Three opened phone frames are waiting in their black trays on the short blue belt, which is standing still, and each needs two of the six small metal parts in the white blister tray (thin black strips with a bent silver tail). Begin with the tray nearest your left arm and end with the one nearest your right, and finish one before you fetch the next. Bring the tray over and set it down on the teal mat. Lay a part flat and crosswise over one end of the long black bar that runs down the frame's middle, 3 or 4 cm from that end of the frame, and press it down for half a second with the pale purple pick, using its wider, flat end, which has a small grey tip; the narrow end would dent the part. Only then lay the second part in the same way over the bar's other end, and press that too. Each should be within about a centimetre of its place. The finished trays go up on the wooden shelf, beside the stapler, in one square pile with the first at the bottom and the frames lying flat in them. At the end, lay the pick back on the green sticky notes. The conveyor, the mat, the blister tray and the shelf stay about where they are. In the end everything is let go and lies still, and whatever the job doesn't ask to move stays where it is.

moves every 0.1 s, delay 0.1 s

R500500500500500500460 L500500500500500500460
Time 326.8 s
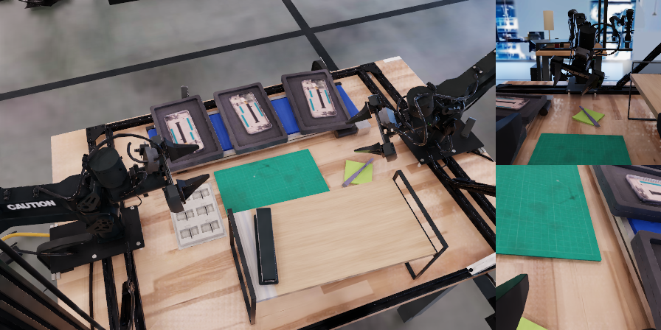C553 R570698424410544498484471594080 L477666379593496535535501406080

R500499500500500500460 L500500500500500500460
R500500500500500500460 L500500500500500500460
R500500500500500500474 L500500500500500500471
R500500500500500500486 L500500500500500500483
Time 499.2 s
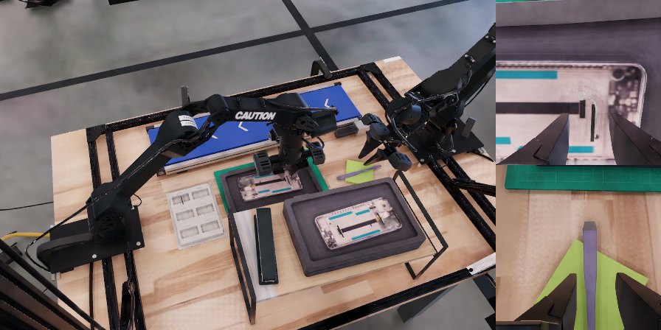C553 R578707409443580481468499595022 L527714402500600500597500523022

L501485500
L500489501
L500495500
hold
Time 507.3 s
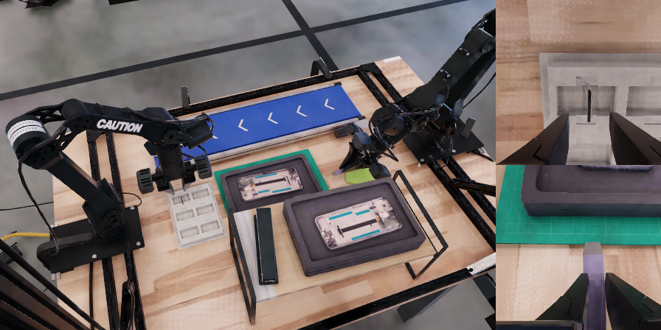C553 R563711405435573480469499595009 L455712388500600499595500530022

R472493493504501490492
R471492494504501489492
R472493495504502489492
R472494495504502488492
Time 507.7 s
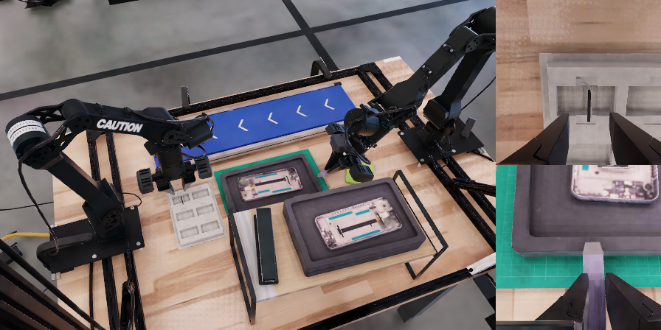C553 R552708402446583485471498596009 L455712388500600500595500530022

R473495496504502488492
R474495498503501488492
R476497499502501489492
R478497500502501489492
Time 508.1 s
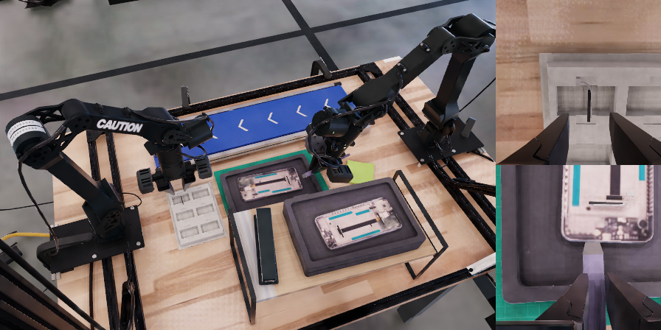C553 R542707401460591490473498596009 L455712388500600500595500530022

R481497501502502490492
R484498502502502491492
R487499502502502492492
R489500502501501493492
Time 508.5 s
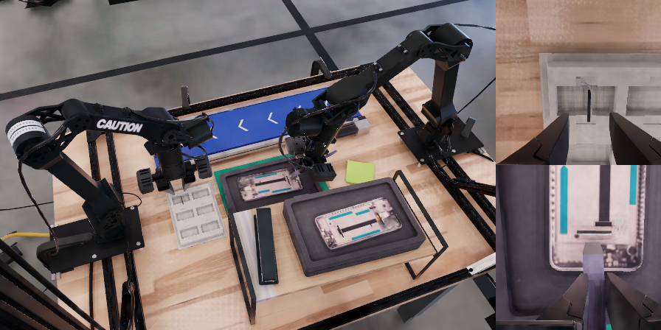C553 R534706401473596494475499597009 L455712388500600500595500530022

R492500502501500495492
R496500501
hold
hold
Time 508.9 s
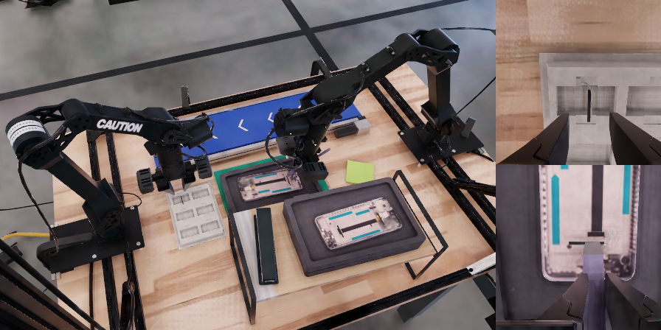C553 R532706402479598495475500597009 L455712388500600499595500530022

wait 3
R500501500
R500504500
R501505499
R500505500
R500505499
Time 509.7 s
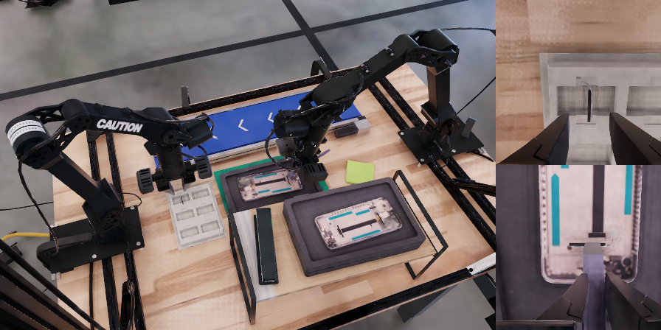C553 R532707402479598495475500597009 L455712388500600499595500530022

R500505500
R500503499
R501503499
R501504500
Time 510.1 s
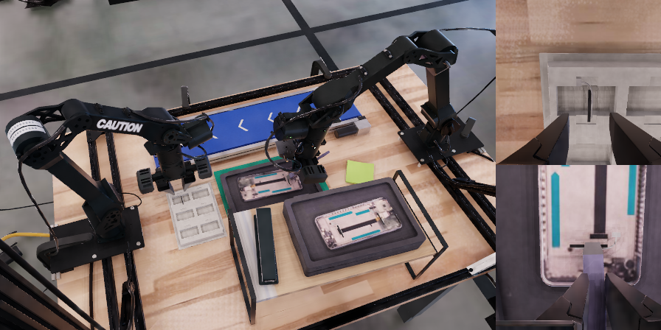C553 R532709402479598495475500597009 L455712388500600499595500530022

R501505500
R500503501
R500503500
R500503500
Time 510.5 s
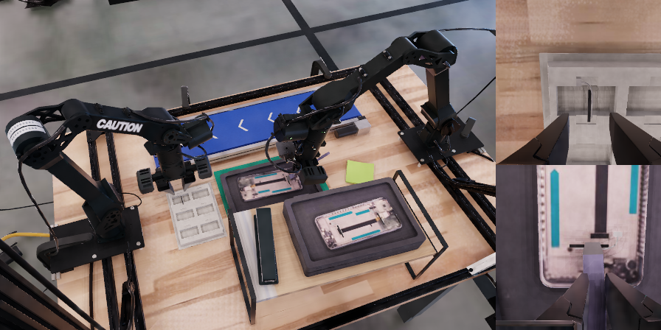C553 R532710402479598495475500597009 L455712388500600499595500530022

R500504500
R500503499
hold
R501502500
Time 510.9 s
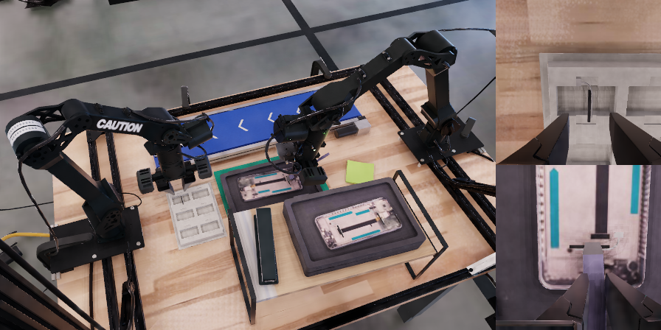C553 R532710402479598495475500597009 L455712388500600499595500530022

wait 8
R500496500
R500492500
R499487500
R499485500
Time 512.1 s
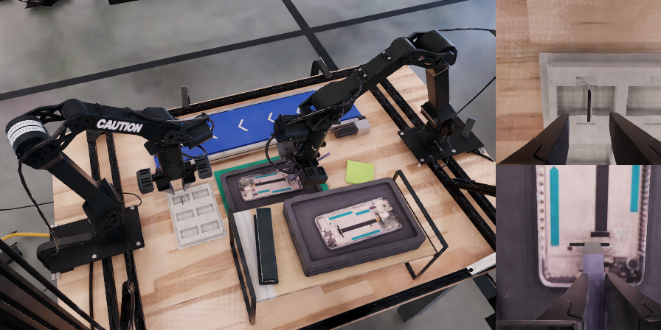C553 R532710402480598495475500597009 L455712388500600500595500530022

R499486500
R500493500
R499497500
R499498501
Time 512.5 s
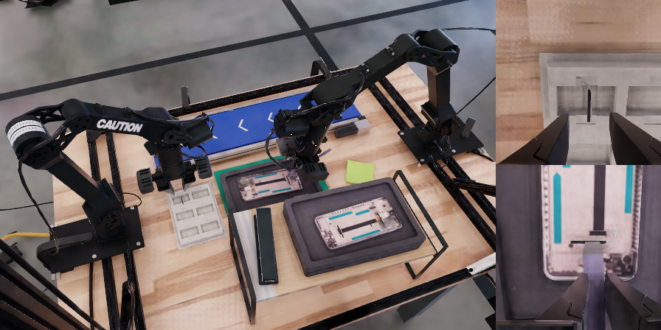C553 R532706402479598495475500597009 L455712388500600500595500530022

R498498500
R498498500
R499497499
hold
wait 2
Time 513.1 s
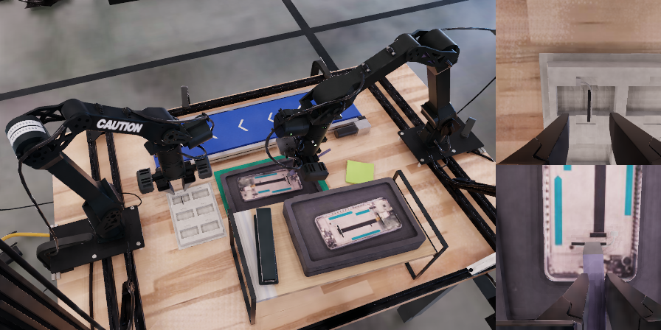C553 R532706401479598495475500597009 L455712388500600500595500530022

hold
R510496525501503497492
R533489567502508494492
R543489577502510493492
R527495542501506496492
R507499508
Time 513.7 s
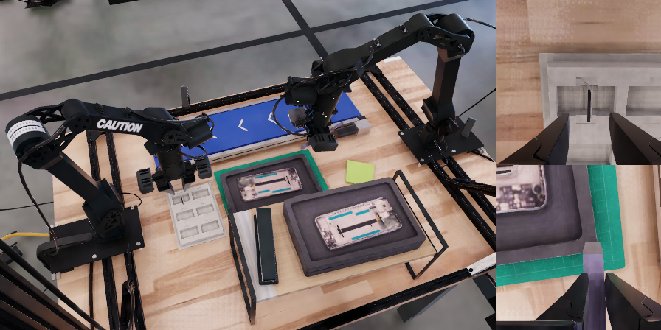C553 R543701423486599499484499599009 L455712388500600500595500530022

hold
hold
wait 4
L500505500
L501509500
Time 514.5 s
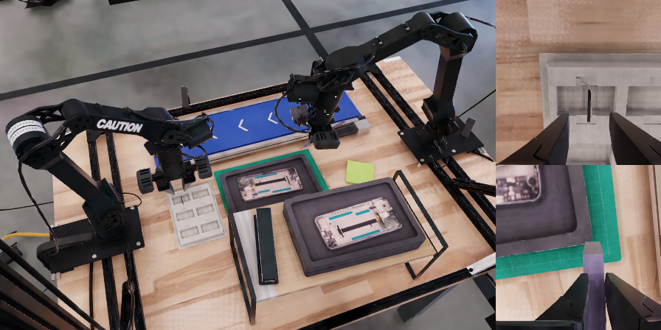C553 R544701423485599498485500599009 L455712388500600500595500530022

L500511500
L500511500
L500511500500499500500
L500510500
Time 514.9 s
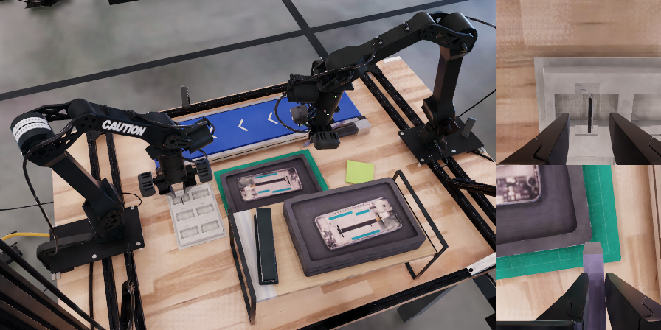C553 R544701423485599498485500599009 L456716388500600500595500530022

L500506500
L500505499
L500505500
L500504500
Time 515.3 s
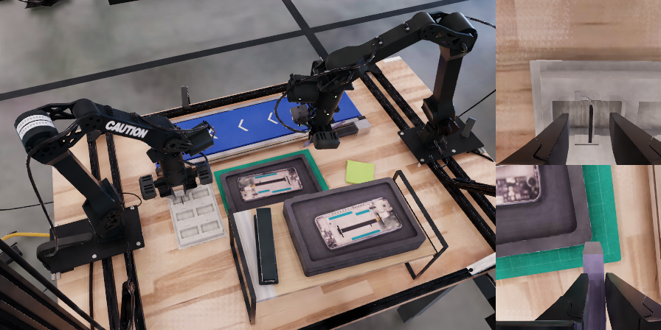C553 R544701423485599498485500599009 L456719388500600500595500531022

L500503501
L499502500
hold
L500501499500500500477
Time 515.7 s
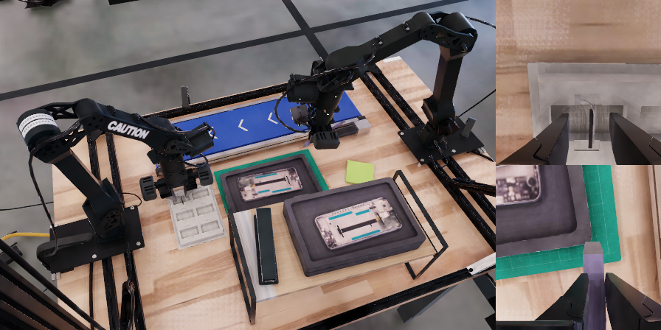C553 R544701423485599498485500599009 L456720388500600500595500531022

L500500500500500500477
L500500500500500500489
L501500500500500500491
L500500500500500500490
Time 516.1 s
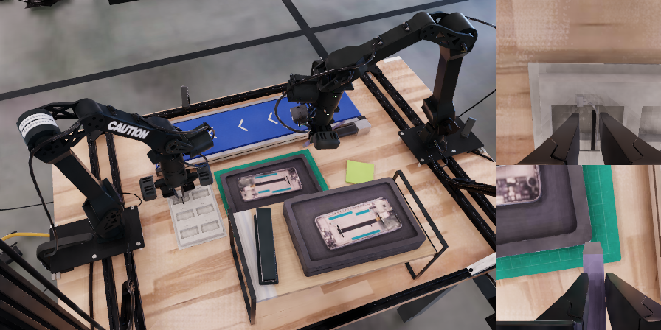C553 R544701423485599498485500599009 L456720388500600500595500531010

L500500500500500500490
L500496500
L499492500
L500488500
